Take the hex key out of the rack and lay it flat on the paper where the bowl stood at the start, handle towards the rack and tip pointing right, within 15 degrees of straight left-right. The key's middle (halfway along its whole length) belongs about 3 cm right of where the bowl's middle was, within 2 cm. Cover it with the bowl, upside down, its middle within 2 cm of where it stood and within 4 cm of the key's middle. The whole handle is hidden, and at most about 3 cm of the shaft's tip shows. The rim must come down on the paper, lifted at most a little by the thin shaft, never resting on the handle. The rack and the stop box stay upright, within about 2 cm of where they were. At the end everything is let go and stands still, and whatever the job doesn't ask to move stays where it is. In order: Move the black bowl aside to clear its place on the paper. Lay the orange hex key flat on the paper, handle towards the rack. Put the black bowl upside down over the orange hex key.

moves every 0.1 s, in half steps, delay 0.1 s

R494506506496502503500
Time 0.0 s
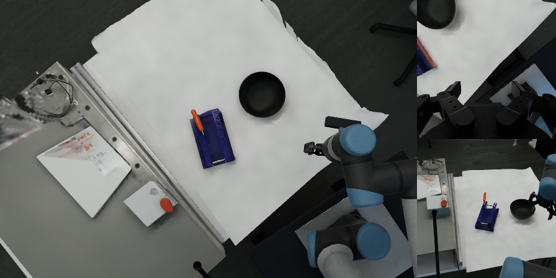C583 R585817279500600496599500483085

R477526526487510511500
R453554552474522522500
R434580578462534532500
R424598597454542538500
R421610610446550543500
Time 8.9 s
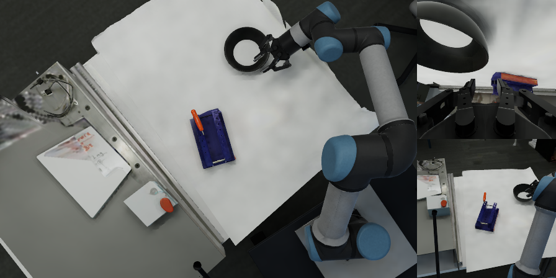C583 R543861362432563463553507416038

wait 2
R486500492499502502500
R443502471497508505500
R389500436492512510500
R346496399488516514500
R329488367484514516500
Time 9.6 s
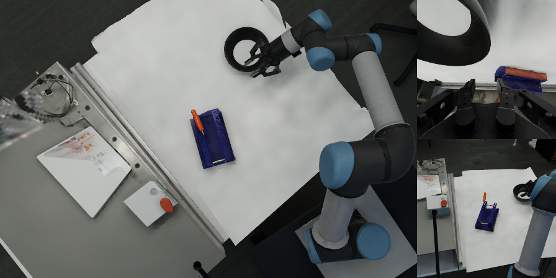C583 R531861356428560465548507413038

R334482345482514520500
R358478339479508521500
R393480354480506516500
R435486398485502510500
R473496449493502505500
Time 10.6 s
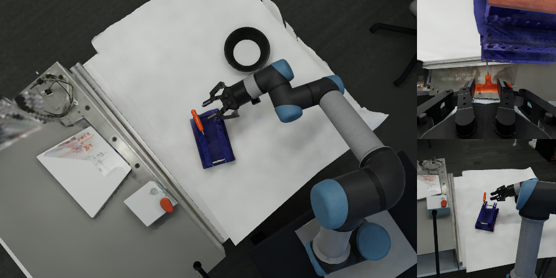C583 R497855320417542464540500408038

hold
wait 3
R491506495
R483510493
R476514489
R475516486
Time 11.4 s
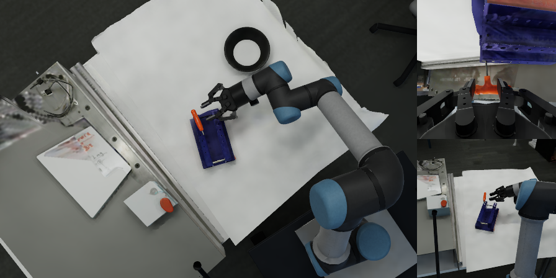C583 R495856319417542464540500408038

R474516486
R473518487
R475516488
R476516489
R480514491
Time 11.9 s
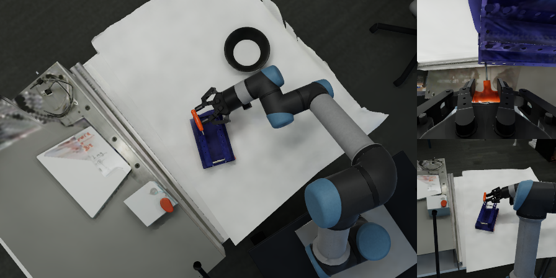C583 R489859316417542464540500408038

R483514493
R491508495498500499462
R496504498500500500462
R500504500500500500463
R499502502500498500478
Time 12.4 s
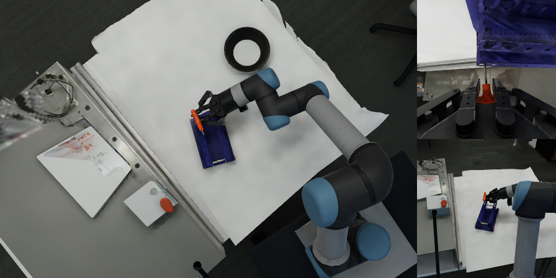C583 R486861315417542464540500408018

R500504500498498499486
R501502503500500500486
R501502503500500500486
hold
hold
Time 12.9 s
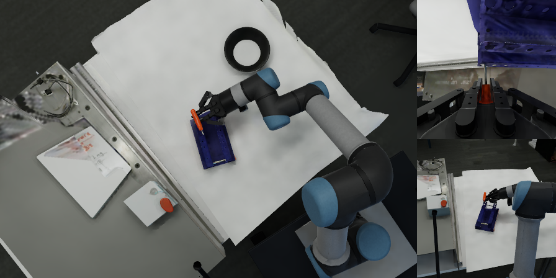C583 R486861315417542463541500409014

hold
hold
R501486503
R499472502
R500438504
R499412506
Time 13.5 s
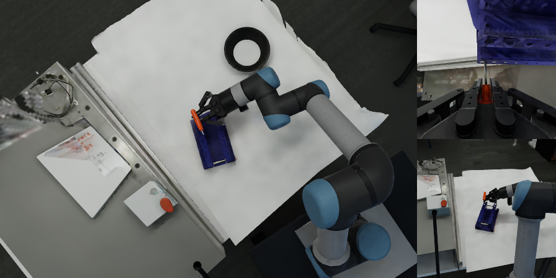C583 R486859314417542462541499409014

R499386506
R498378504
R532390504512500486490
R564408504520498472490
R589420504526496462490
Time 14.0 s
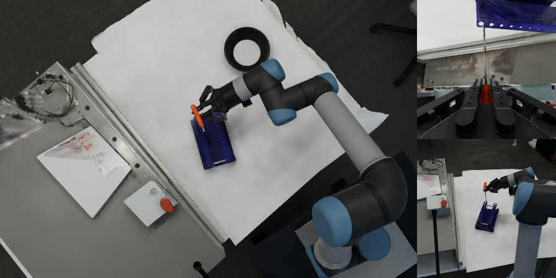C583 R490838314420547463541499409014

R588420505526496462490
R554444505518498476490
R522468505509498491490
R500486504
R500486504
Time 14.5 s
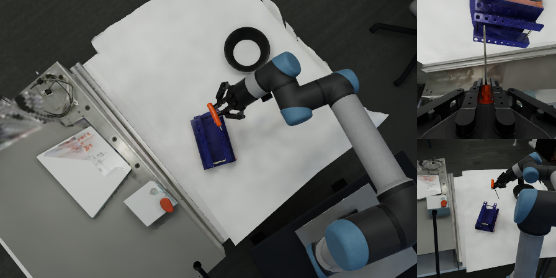C583 R503828314433567468543501410013

R500488504
R500488504
R498492504
R499494502
R499496502
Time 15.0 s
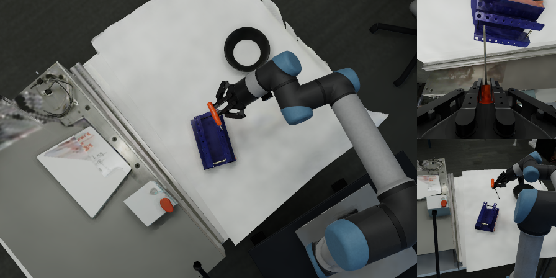C583 R503827315432566468544502410013

hold
hold
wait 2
R502506501502500496490
R507524504503500490490
R517550507508498482490
